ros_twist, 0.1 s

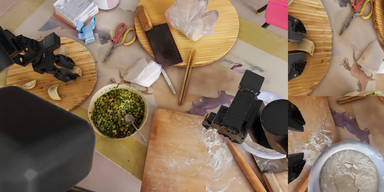R 367 -297 166, 16 -4 -99, -24 -97 0, 45. L 497 261 33, 26 -51 -82, -90 -44 -2, 23. Camera 52 -149 995, 40 11 -91, 28 -96 0

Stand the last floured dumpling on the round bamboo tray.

right_twist: {linear: {x: 0.000, y: 0.000, z: 0.000}, angular: {x: 0.00, y: 0.00, z: 0.00}}
right_gripper: {position: 0.046}
left_twist: {linear: {x: 0.000, y: 0.002, z: 0.003}, angular: {x: 0.00, y: 0.00, z: 0.00}}
left_gripper: {position: 0.024}
